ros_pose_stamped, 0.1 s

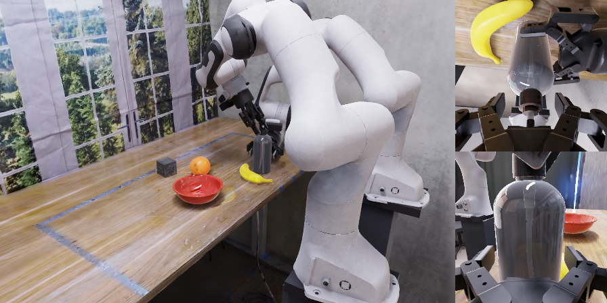R 416 -196 70, -26 96 -5, 97 26 0, 85. L 426 -198 171, -57 -8 -82, 14 -99 0, 62. Camera -187 913 569, 53 -77 -36, -82 -57 0
right_pose: {position: {x: 0.4161, y: -0.1960, z: 0.0695}, orientation: {x: -0.444, y: -0.575, z: -0.418, w: 0.546}}
right_gripper: {position: 0.0850}
left_pose: {position: {x: 0.4261, y: -0.1976, z: 0.1708}, orientation: {x: 0.952, y: 0.069, z: -0.299, w: 0.020}}
left_gripper: {position: 0.0622}

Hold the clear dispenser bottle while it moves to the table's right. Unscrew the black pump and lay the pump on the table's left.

right_pose: {position: {x: 0.4161, y: -0.1960, z: 0.0695}, orientation: {x: -0.443, y: -0.575, z: -0.418, w: 0.546}}
right_gripper: {position: 0.0450}
left_gripper: {position: 0.0222}
